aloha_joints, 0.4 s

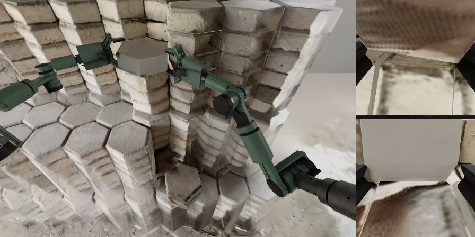R joints 142 -95 -99 -90 -158 -45 89, 779 3 1286, 76 65 1, -1 -1 100, 75. L joints 21 65 -43 -31 23 -51 1, 898 187 1298, 44 -90 4, -5 -7 -100, 73. Torso joints 678. Base. Head -4 42. Camera 103 -7 1568, 75 -4 -66, -5 -100 0
[0.368, 1.141, -0.756, -0.539, 0.394, -0.895, 0.022, 0.97, 2.479, -1.657, -1.732, -1.563, -2.751, -0.782, 1.548, 1.00, 0.678, 0.000, 0.000, 0.000, -0.070, 0.733]

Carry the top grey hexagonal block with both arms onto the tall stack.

[0.415, 1.087, -0.765, -0.641, 0.407, -0.850, 0.017, 1.00, 2.440, -1.653, -1.728, -1.643, -2.763, -0.822, 1.561, 1.00, 0.678, 0.000, 0.000, -0.002, -0.068, 0.731]
